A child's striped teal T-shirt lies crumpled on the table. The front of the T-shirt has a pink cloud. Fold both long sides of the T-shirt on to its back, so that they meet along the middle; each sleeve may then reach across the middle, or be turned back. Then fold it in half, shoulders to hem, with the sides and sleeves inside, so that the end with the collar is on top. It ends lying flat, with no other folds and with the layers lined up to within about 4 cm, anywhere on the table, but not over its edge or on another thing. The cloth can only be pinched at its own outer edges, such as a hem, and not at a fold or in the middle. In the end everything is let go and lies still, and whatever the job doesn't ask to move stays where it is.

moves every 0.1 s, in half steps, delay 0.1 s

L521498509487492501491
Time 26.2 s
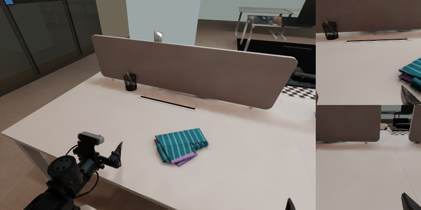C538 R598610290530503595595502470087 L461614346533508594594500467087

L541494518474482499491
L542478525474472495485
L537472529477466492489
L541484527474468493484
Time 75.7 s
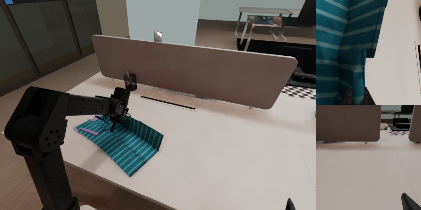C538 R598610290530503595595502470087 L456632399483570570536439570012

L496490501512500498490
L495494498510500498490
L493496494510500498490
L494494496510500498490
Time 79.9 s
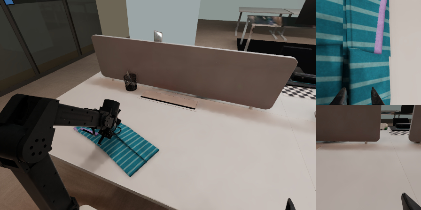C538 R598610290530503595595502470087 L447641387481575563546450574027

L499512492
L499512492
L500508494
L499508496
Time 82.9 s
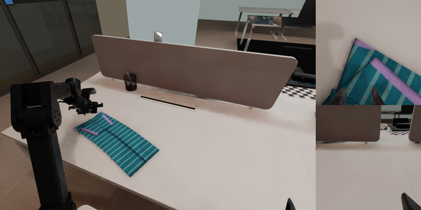C538 R598610290530503595595502470087 L417639414513585552599489492028

L485510527497536510500
L491508521498530505500
L498502511500520500500
L499502509500516500500
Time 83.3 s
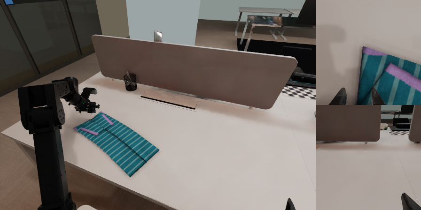C538 R598610290530503595595502470087 L413642419517587546596496473028

L499500513500516500500
L499500513502516499500
L497502510500514500500
L498500511502514499500
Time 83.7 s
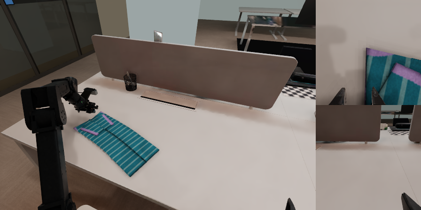C538 R598610290530503595595502470087 L411644421518588544594498465028

L498500511502514499500
L499500509501512497500
L502496506501508497500
L507494502500504496500
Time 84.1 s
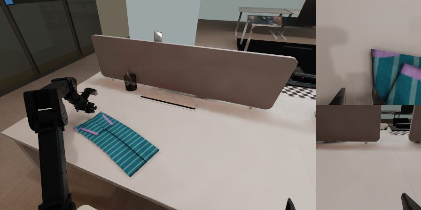C538 R598610290530503595595502470087 L409645423519589542592499460028

L508492503
L508492503
L508494503503502497500
L507494502
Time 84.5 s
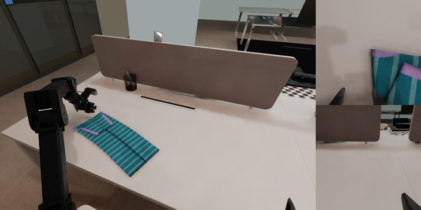C538 R598610290530503595595502470087 L409645423520589542591499459028

L505494502
L503492503
L501492504
L501494502
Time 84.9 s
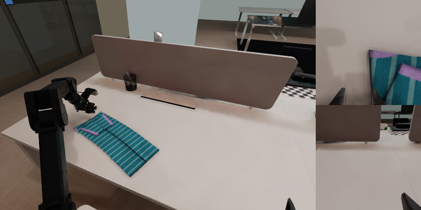C538 R598610290530503595595502470087 L410645423521588542591498459028

L500496500
hold
hold
hold
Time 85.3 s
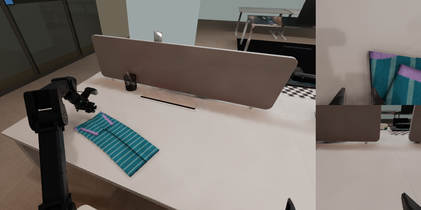C538 R598610290530503595595502470087 L410644423521588543591498459028

hold
L515508505
L527514509
L531516509500498500500
L519510505
L505510507
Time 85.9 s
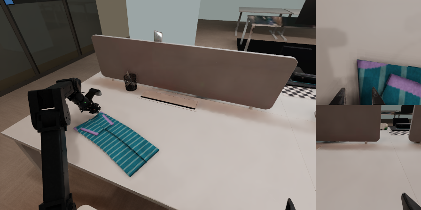C538 R598610290530503595595502470087 L416647424522588542590497457028

L492512507
L494516507
L496522506
L498528505
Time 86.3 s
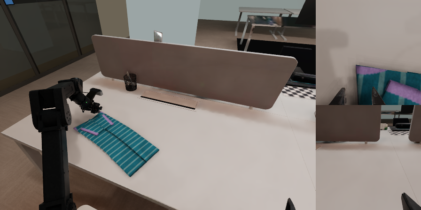C538 R598610290530503595595502470087 L416647425522587544591498458028

L498528505
L497522503
L494516502
L494512502
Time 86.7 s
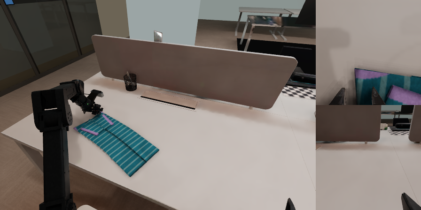C538 R598610290530503595595502470087 L416650426522587543591498458028

L494512500498496501473
L494512500498496501473
L496512500498498501486
L496510500498498501489
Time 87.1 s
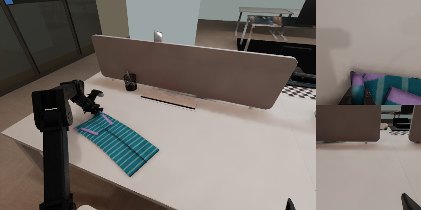C538 R598610290530503595595502470087 L416650426522587544591498459012

L497508499498498501489
L497504499498500501489
L497504499
L499504496
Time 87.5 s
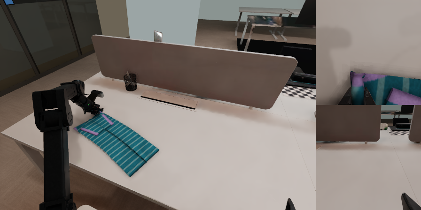C538 R598610290530503595595502470087 L416651426521587544591498459012

L499504496
L499504496
L499504496
L499504496
L499504496
L499502496
L499502496
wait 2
L505466496513504495490
L510428494527510487490
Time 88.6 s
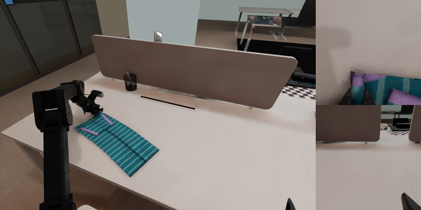C538 R598610290530503595595502470087 L416651426522587544591498459012

L524390489533516485490
L536358494537522486490
L550354485535524497490
L559368471531522507490
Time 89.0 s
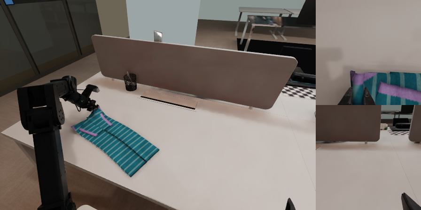C538 R598610290530503595595502470087 L418635421530580553588498453012

L564378460531514518490
L566380460530508523490
L565384458528504521490
L566388455526504518490
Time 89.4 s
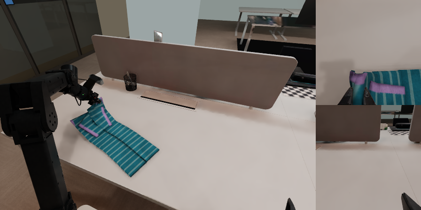C538 R598610290530503595595502470087 L429616412526576560583514446012

L569394452522502513490
L570398449518500508490
L567420451513500506490
L562442455510500503490
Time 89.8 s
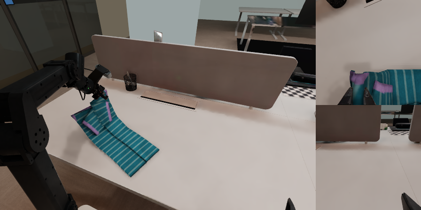C538 R598610290530503595595502470087 L441599401519572567580527447012

L559454458510500503490
L539462474509500501490
L544466474510500498490
L554472468509500496490
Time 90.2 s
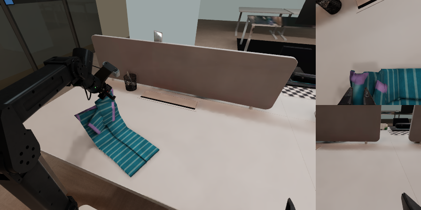C538 R598610290530503595595502470087 L450594393516572567579532447012

L570470458509502496490
L546470476509500495490
L535502486507500495490
L538532487507500495490
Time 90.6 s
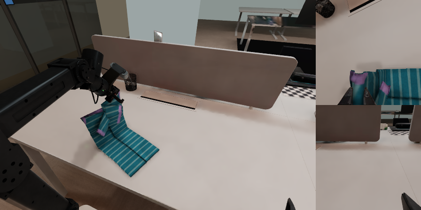C538 R598610290530503595595502470087 L459593386517572568578532446012

L546538486509500495490
L538536498512500493490
L529538508514498492490
L526530511512500493490
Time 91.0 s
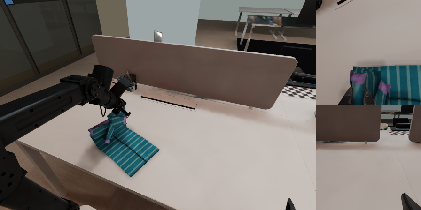C538 R598610290530503595595502470087 L464608382516573566578532446012

L525514510513500495490
L532502505516500496490
L537504496514500499490
L545496489515498501490
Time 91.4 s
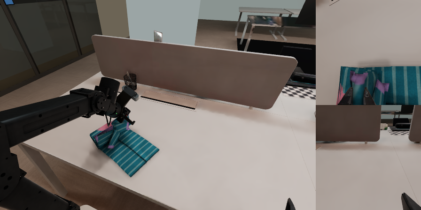C538 R598610290530503595595502470087 L468614381515572568577534447012

L546490486518498502490
L554496479521498505490
L559504475523496508490
L545496485519496504490
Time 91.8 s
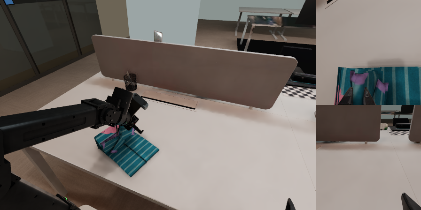C538 R598610290530503595595502470087 L476618376510569572574543448012

L541500490520496503490
L548514486522498507490
L558524478521500509490
L557522480526500511490
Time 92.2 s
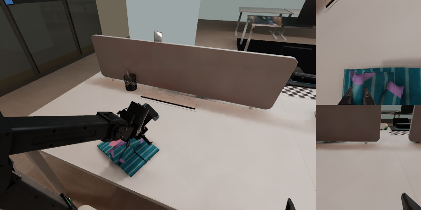C538 R598610290530503595595502470087 L483624370503564577568555452012

L554518484529500514490
L542508488525500510490
L536502493523500510490
L532502494523500510490
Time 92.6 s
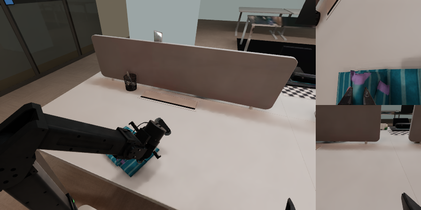C538 R598610290530503595595502470087 L491630366497554584559569458012

L529504493521502511490
L524498495517500506490
L521494498516500502490
L518494497516500502490
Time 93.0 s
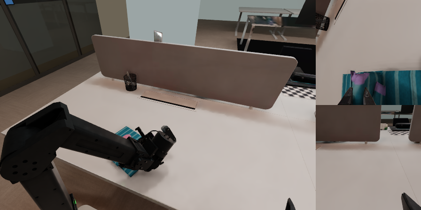C538 R598610290530503595595502470087 L494634364492546588550579464012

L518496497516500502490
L518496497513502501490
L518496497513502501490
L518498497513502501490
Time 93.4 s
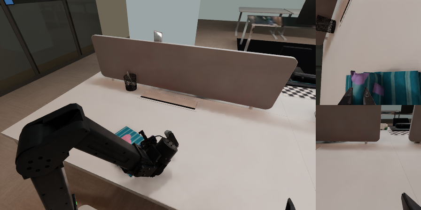C538 R598610290530503595595502470087 L495635363490540591544584468012

L516494498510500498490
L513488499507500495518
L511486502505500492518
L510488503503500492514
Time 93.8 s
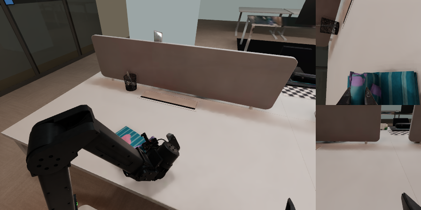C538 R598610290530503595595502470087 L496637363489536592540587471020

L511488502505500492500
L511488502505500492500
L509488501503500492500
L505492502
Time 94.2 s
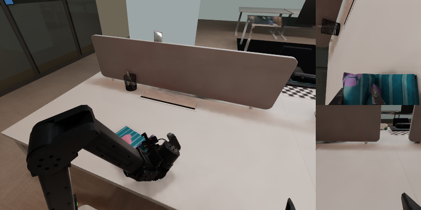C538 R598610290530503595595502470087 L497636363489535593542586472028

L503496501
hold
hold
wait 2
L505476479498500494500
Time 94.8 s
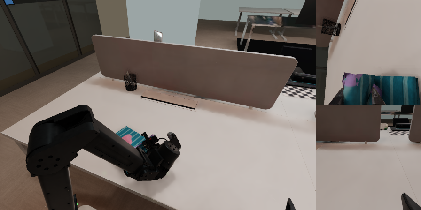C538 R598610290530503595595502470087 L497635363490535593543586472028

L509456456493498488500
L480448454485496478500
L442456462479492474500
L425464467476492471500
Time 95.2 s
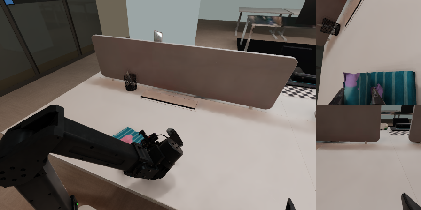C538 R598610290530503595595502470087 L495624356494541591556577469028

L429472465473494470500
L431478465473494470500
L435482465474494471500
L456496474480498482500
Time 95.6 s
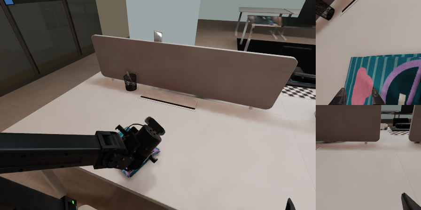C538 R598610290530503595595502470087 L482616351500553584574557464028

L456496474480498482500
L448490471478498476500
L459492477483498483500
L460496475480498482500
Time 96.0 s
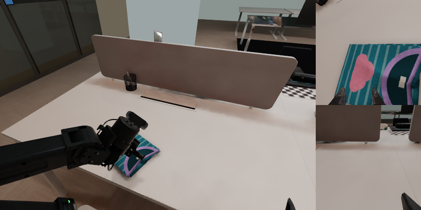C538 R598610290530503595595502470087 L474612347506561579583542462028

L451492472477498474500
L463492478484498481500
L472498477483500483500
L467500476482500481500
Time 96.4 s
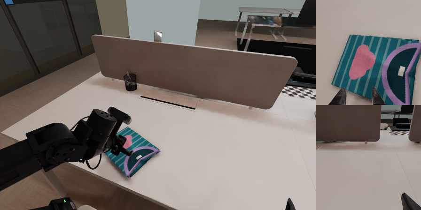C538 R598610290530503595595502470087 L466610343513566574589526461028

L463494476484500481500
L483500483487504488500
L487504484488506492500
L488502485488504492500
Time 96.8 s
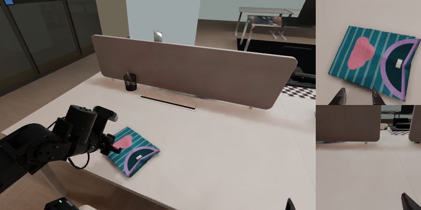C538 R598610290530503595595502470087 L461608341518569570592513463028

L486500486490502491500
L490502487490504491500
L491504488491504493500
L491502488491504493500
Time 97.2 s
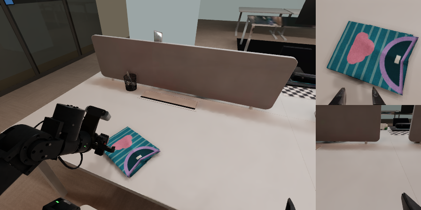C538 R598610290530503595595502470087 L457607339521570568593506464028

L494502490493504492500
L494502490493504494500
L499502492494506496500
L504502494495506498500
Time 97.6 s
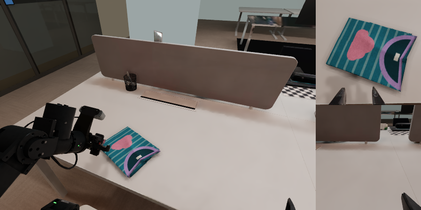C538 R598610290530503595595502470087 L455607338524571566594501465028

L507504495497506499500
L505504496
L505506496
L506506498
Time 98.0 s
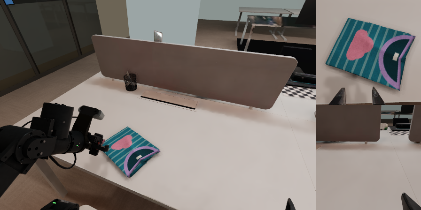C538 R598610290530503595595502470087 L455606337525571566593500464028

L503506497
L501504497
hold
hold
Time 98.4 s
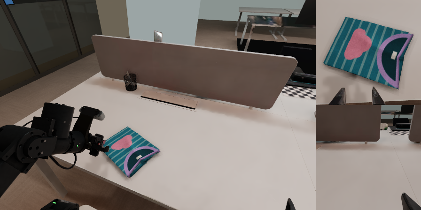C538 R598610290530503595595502470087 L455607337526572565593500463028

hold
hold
hold
hold
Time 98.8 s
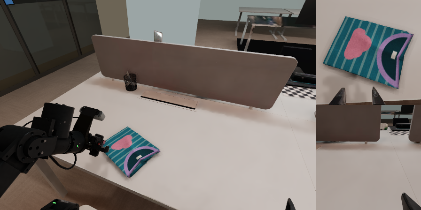C538 R598610290530503595595502470087 L455607337526572564593500463028

hold
hold
hold
hold
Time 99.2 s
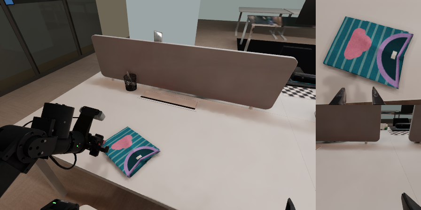C538 R598610290530503595595502470087 L455607337526572564593500463028

hold
hold
hold
hold
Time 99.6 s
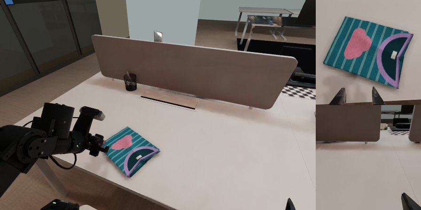C538 R598610290530503595595502470087 L455607337526572564593500463028

done
